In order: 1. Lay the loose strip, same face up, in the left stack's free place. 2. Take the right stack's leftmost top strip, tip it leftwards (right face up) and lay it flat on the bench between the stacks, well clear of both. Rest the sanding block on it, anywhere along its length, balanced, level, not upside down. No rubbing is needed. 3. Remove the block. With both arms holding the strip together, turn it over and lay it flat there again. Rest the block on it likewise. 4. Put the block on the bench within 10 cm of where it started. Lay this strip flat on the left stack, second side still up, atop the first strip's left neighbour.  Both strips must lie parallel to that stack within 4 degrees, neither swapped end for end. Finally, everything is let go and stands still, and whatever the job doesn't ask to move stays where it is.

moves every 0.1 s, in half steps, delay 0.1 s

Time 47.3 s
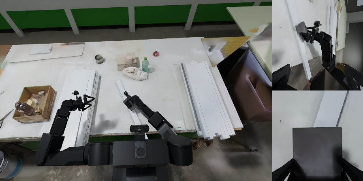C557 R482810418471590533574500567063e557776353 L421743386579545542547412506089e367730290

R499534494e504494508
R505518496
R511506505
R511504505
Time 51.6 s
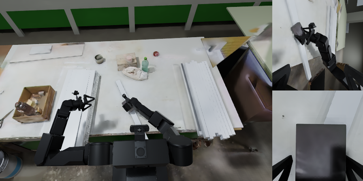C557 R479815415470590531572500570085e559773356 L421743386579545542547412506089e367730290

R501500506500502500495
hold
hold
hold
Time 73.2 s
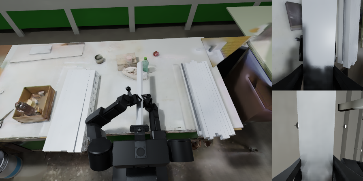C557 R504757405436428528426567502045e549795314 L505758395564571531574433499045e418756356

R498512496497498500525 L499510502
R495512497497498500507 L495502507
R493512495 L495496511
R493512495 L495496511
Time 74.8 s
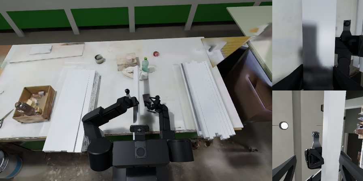C557 R520771406421446528444583500071e564795313 L499769394550581531585447502045e414752357

R516502512504496471500 L463560491500498527490
R520500514505498472500 L461562490499498526490
R520496514508498471500 L459564488498498528490
R517500514505496469500 L458564490498496530490
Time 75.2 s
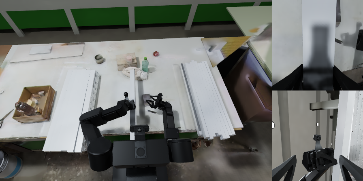C557 R523772409411462525461592500071e573793318 L491781392533589531593463504045e411748357

R520500514505496472500 L460560491498496528490
R521498515506496470500 L460562491498498528490
R520502514505496469500 L455566490498496530490
R519500511505496472500 L457562492498496528490
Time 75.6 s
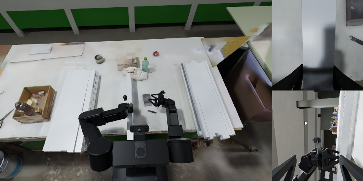C557 R527773412405479523478598501071e582789322 L483792391516594531598481507045e410746358

R518500513505498472500e563464525 L463566493498498523490
R518502513505496472500e566460527 L465572495499498522490
R523502509505494469500 L466582489498496520490e510538483
R523502516505496469500 L477592484495498514490e511556471
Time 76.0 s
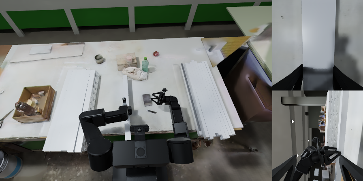C557 R531774415402496521496600502071e592783327 L476802392501594534600495509045e412747358

R518506515504496466500 L493598478491500506490
R517504514504498473500e546460525 L498574479490498503490
R515506513506498470500e548456526 L504544491
R515518513505496462500 L509526501
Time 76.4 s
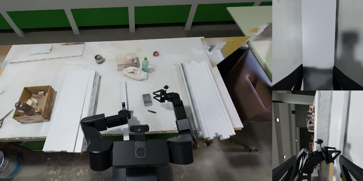C557 R534775418403514520515599504071e599776332 L473817389496595530600501510045e412756353

R507520517507498459505 L512530494
R498520516509498460505 L509532487e511532481
R490524510510500461506 L511522488e509526484
R485524511510500461500 L510518485
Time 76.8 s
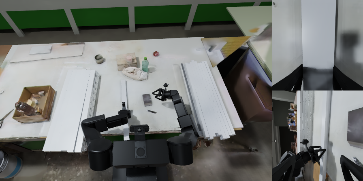C557 R535780421409536520538592507075e603770337 L473819391496595532600501509045e412758351

R483524510509498463505e509470529 L507518483497500500528
R484522513512498462500e507470532 L507516483497500500528
R492526511512500459506 L507516483494500501525
R488524511509500463500 L506516485494502501507
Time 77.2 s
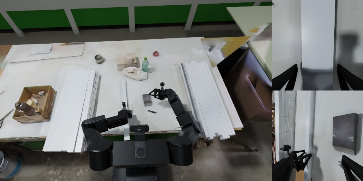C557 R532787424424560525564576512081e603765343 L474819392497594533600500510068e413759351

R483524510510498461506 L501492491
R479522512512498462500 L499468492
R474518509510498468505 L489442495
R469516505508496474500 L480422503506504499500e468456511
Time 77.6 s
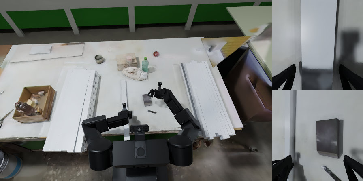C557 R532794428444577530583555513087e602762348 L474817389496596529599501511072e413758351

R474512506507496476500 L464428502506502502500e460456504
R478512507506498477504 L450452491503502500511
R480514508506498477500 L439458493504504501511
R481518509507498476500 L421462491504500501507
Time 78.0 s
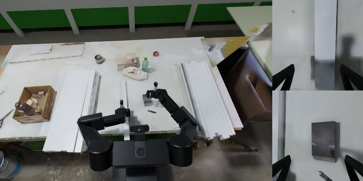C557 R529797429456584533590541515090e598760353 L470807390497595532600500509076e408752353

R485510507504498483500 L451468497
R490514507503500485505 L453470497503498500509
R496520512506502477505 L449470493503502500508
R490526510504502473500 L423464495504500501505
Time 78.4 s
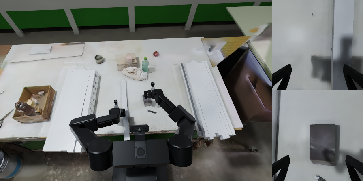C557 R527799430469587537595527517094e594759357 L458802388496594534600501509088e397747346

R487516508503500482500 L439474496e451484455
R491514509503498485500 L457478494503498500508e464492460
R502516511503502482500 L466486489502502497508
R499516509503502482500 L452482488
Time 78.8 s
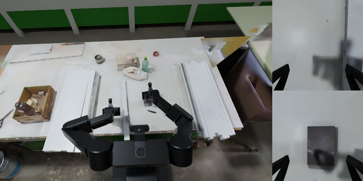C557 R525802431478589539597516517096e590758360 L448797389496593536600501510093e389743340

R493512507505500486500 L453482491
R495510507503500490500 L470486494
R501508508501500491500 L481490492
R501504508501500491505 L480490493
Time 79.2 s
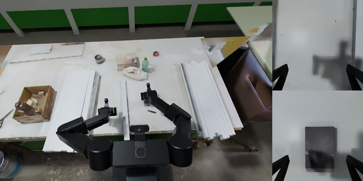C557 R524804432486590540598508517096e587757362 L440795388496593537600501509097e383740333

R500504507504500491505 L483492493
R498506506503500492500 L481492492503500500500
R499508504501500491500 L480492491
R501506508503502492500 L481492489
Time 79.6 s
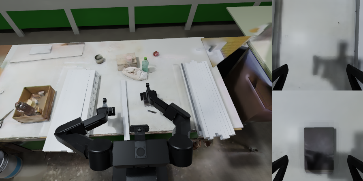C557 R524805432489591541599504517099e585757363 L437794388496592538600500509097e381739331

R500504507502502494500 L485490494
R499502504 L490494493
R501502506 L495496494
R503500507 L496496492
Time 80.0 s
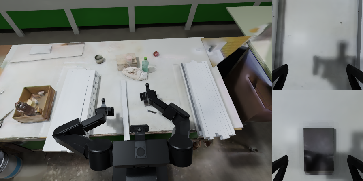C557 R523806433491591541599502516099e584756364 L436793387496592538600500510097e380738329

R503500507 L495496494
L496496495
L495496494
L498496496
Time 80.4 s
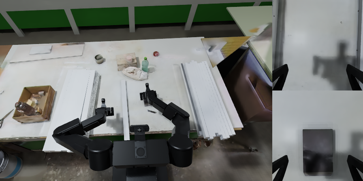C557 R524805433493591542599501516099e584756364 L435793387496592538600500509097e379738329

hold
hold
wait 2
R500518500
R499538502
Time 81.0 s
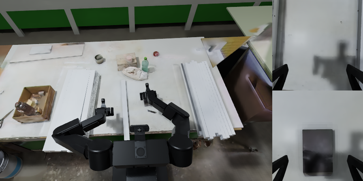C557 R524806434493590542599500516099e583756364 L435792387496592538600500509097e379738329

R501566496498500499491
R503586490496502499491
R505578482490504500494
R508554486493504500500
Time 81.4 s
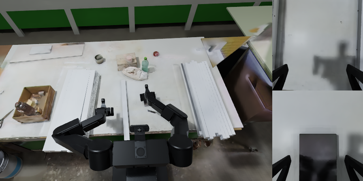C557 R523815435494589544599499516090e581759363 L435792387496592538600500509097e379738329

R503526492496502502494
R498518489495500504494
R496514488
R499514487
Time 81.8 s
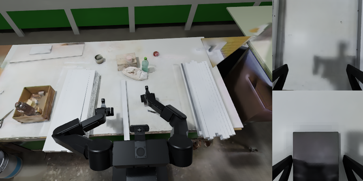C557 R524818436495590544599498516084e580760362 L435792387496592538600500509097e379738329

R499514487
R499514487
R500510493497502500495
R500502497499502502495
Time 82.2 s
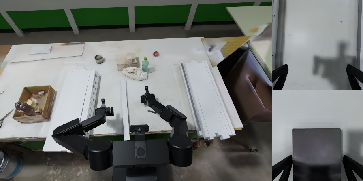C557 R524820434494590543599499516083e580761362 L435792387496592538600500509097e379738329

hold
hold
hold
hold
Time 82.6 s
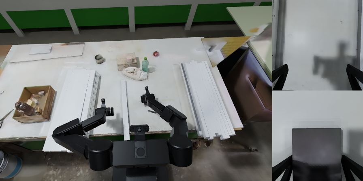C557 R524820434494590542599500516079e580761362 L435792387496592538600500509097e379738329

R498502499500500500495
R498500499500498500495
hold
hold
hold
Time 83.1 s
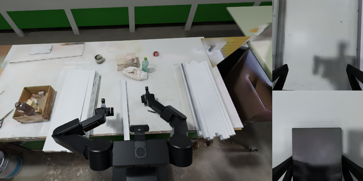C557 R524820434493590542599500516074e580761362 L435792387496592538600500509097e379738329

hold
R500500500500500500460
R500500500500500500460
R500500500500500500460
R500500500500500500460
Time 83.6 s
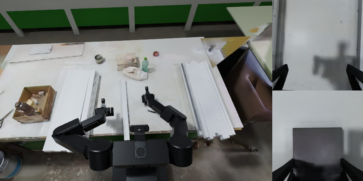C557 R524820434493590542599500516063e580761362 L435792387496592538600500509097e379738329

R500500500500500500460
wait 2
R498478499
R494458498
R469430492503492500490
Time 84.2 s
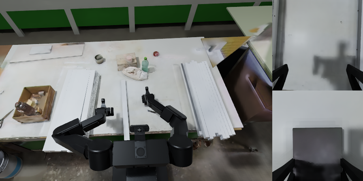C557 R524819433494591540599500515063e580761362 L435792387496592538600500509097e379738329

R451406493507484500490
R434424493510478500490
R433460487510476500490
R431490476504474498490
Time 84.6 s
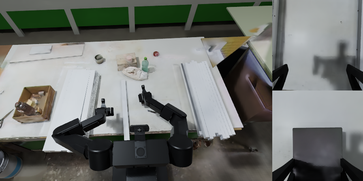C557 R515808430490591540597501523063e579758364 L435792387496592538600500509097e379738329

R442490481503480500490
R441488483504482501490
R439488482504480501490
R422488475504474501490
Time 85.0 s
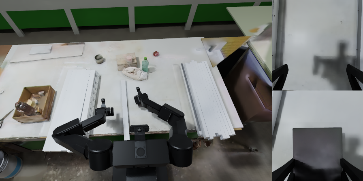C557 R506809426485591538594501534063e575758365 L435792387496592538600500509097e379738329

R441484483504482501490e474488516
R446484486506484499490e474484516
R439482486506478499490
R423484477504474501490
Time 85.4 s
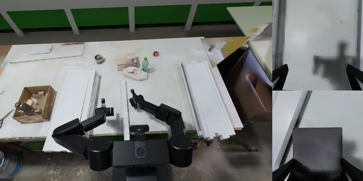C557 R495809421481591536589500546063e570757367 L435792387496592538600500509097e379738329

R444488485503482500490
R452490488503484500490
R448494490503482500490
R431496483503480500490
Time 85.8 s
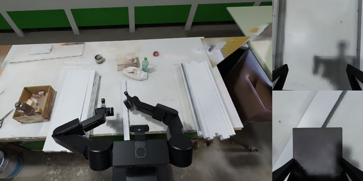C557 R481808415474591533580501560063e564757368 L435792387496592538600500509097e379738329

R451494490503486500490
R472516498
R484542506
R495548504
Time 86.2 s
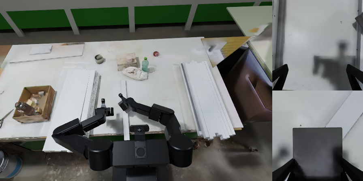C557 R471809412470590532574501567063e557757369 L435792387496592538600500509097e379738329

R495540494
R501520498
R507510505
R502504504
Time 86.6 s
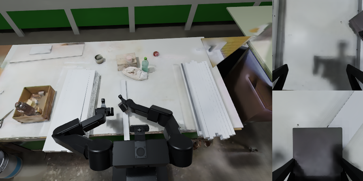C557 R470815412471590531574501567063e555759368 L435792387496592538600500509097e379738329

R502504504
R502504504501498498537
R502504504501498498537
R505504503500500497531
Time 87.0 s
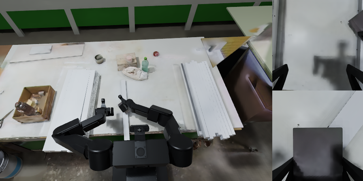C557 R470815412470590531574501567077e555759368 L435792387496592538600500509097e379738329

R502500501501500498511
hold
hold
hold
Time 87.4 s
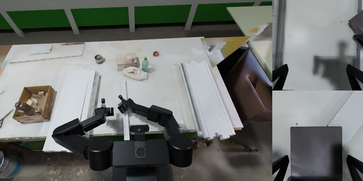C557 R471816412471591531574500567097e555759368 L435792387496592538600500509097e379738329

R500482500
R501468498
R502444497
R500422497
R503430502505498503500
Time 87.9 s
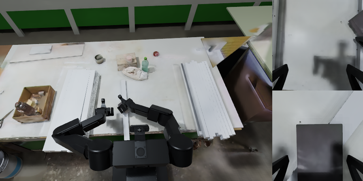C557 R471811410473592530574500567097e555757369 L435792387496592538600500509097e379738329

R508448506e518474515
R508470506e515482510
R509482504
R508496499
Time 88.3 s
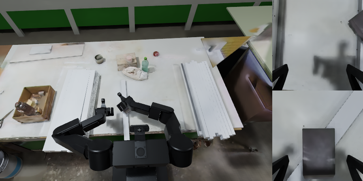C557 R471803411472590532574499567097e557754371 L435792387496592538600500509097e379738329

R508498499
R507498500
R508496499
R507496500
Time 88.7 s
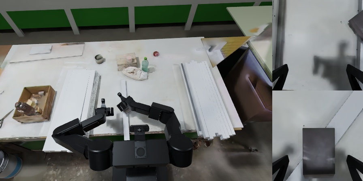C557 R471803411472590532574499567097e557754371 L435792387496592538600500509097e379738329

R502496501
hold
hold
hold
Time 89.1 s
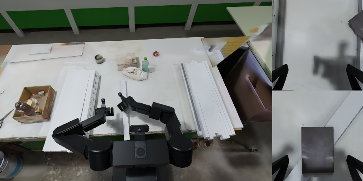C557 R472802411472590532574500567097e558753371 L435792387496592538600500509097e379738329

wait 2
R497516500
R496534502
R499560502498500499493
R503582502495502497493
